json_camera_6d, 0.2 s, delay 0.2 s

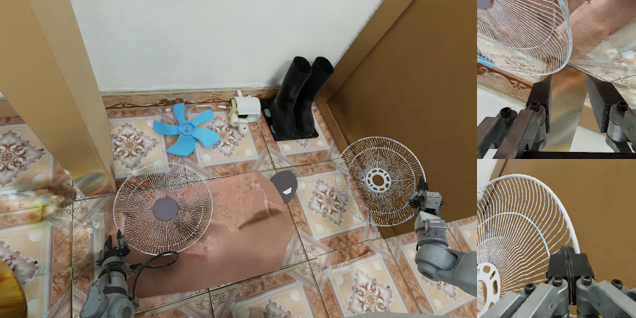R 646 69 883, 29 -76 58, 90 1 -44, 2. L -400 245 809, -37 -38 84, -84 53 -13, 30. Camera 998, 25 -47 -85
{"right": {"position": [0.646, 0.069, 0.883], "rotation": [-0.331, -0.646, -0.688, 0.898, 0.007, -0.439], "gripper": 0.002}, "left": {"position": [-0.400, 0.245, 0.809], "rotation": [0.399, 0.756, 0.519, -0.837, 0.531, -0.131], "gripper": 0.030}}

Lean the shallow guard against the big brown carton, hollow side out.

{"right": {"position": [0.696, 0.100, 0.931], "rotation": [-0.412, -0.604, -0.682, 0.828, 0.063, -0.556], "gripper": 0.000}, "left": {"position": [-0.400, 0.245, 0.809], "rotation": [0.400, 0.755, 0.520, -0.837, 0.532, -0.130], "gripper": 0.030}}
